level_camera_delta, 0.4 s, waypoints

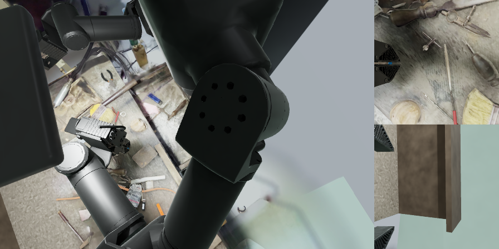R -630 564 288, -82 30 -49, -51 -1 86, 108. L -233 723 127, 0 100 0, 29 0 96, 6. Camera 788, 0 96 29, 100 0 0

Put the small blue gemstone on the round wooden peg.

L506494559501500500494
